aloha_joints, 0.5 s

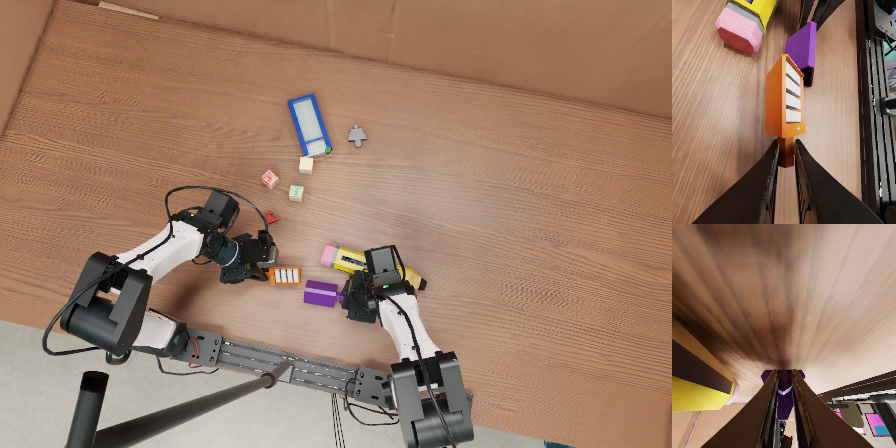R joints 24 83 29 -27 -28 114, 172 -89 21, -2 49 -87, -100 -5 0, 15. L joints -12 90 36 -37 39 62, 183 99 42, -15 -62 -77, -94 -16 31, 14. Camera 55 -100 1172, 23 5 -97, 21 -98 0
[-0.213, 1.564, 0.626, -0.645, 0.686, 1.086, 0.15, 0.425, 1.456, 0.503, -0.465, -0.489, 1.990, 0.15]

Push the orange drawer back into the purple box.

[-0.359, 1.393, 0.431, -0.395, 0.496, 1.125, 0.00, 0.425, 1.456, 0.503, -0.465, -0.489, 1.990, 0.08]
